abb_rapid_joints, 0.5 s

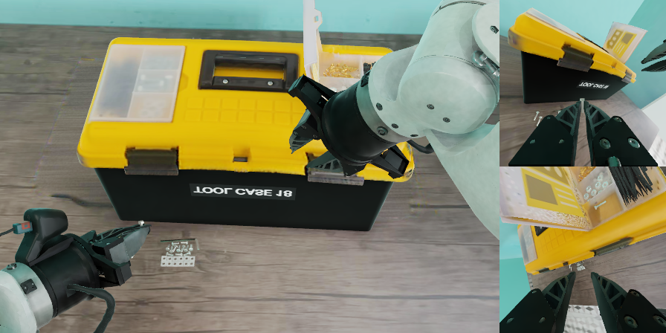R joints -25 -51 45 -84 160 30 -81, 550 -122 242, 35 42 -84, -35 -77 -53, 28. L joints 81 -59 -72 -103 -60 35 -3, 517 77 136, 70 -64 -33, -46 -75 48, 4. Camera 89 -51 784, 64 -1 -77, -2 -100 0
T_ROB_R: MoveAbsJ [-25.2,-51.2,44.9,-83.9,159.6,29.8,-80.8], vmax, fine, tool0;
T_ROB_R: g_MoveTo 27.6;
T_ROB_L: MoveAbsJ [80.5,-58.7,-72.2,-103.4,-59.7,35.5,-3.4], vmax, fine, tool0;
T_ROB_L: g_MoveTo 3.6;

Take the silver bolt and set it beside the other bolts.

T_ROB_R: MoveAbsJ [-19.6,-48.2,37.7,-82.0,150.4,38.4,-74.8], vmax, fine, tool0;
T_ROB_R: g_MoveTo 26.8;
T_ROB_L: MoveAbsJ [75.8,-55.4,-66.9,-97.4,-51.1,33.6,-5.6], vmax, fine, tool0;
T_ROB_L: g_MoveTo 0.0;
